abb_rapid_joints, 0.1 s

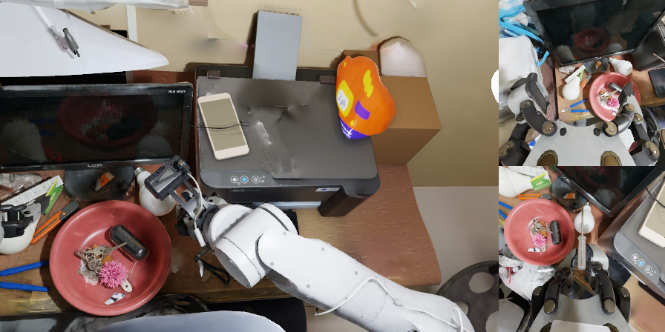R joints -23 -53 28 -114 -36 24 72, 467 -37 222, 54 37 -76, 65 -75 10, 13. L joints 69 -54 -86 -135 56 21 -80, 461 244 305, 82 -12 -56, -15 -99 -1, 121. Camera 144 5 1037, 44 -18 -88, -8 -98 16
T_ROB_R: MoveAbsJ [-23.3,-53.4,28.2,-114.1,-36.2,24.2,72.3], vmax, fine, tool0;
T_ROB_R: g_MoveTo 13.3;
T_ROB_L: MoveAbsJ [69.1,-54.0,-86.1,-135.0,56.5,21.3,-79.8], vmax, fine, tool0;
T_ROB_L: g_MoveTo 120.6;

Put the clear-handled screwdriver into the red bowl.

T_ROB_R: MoveAbsJ [-25.1,-53.2,24.3,-114.7,-37.1,23.2,68.2], vmax, fine, tool0;
T_ROB_R: g_MoveTo 0.0;
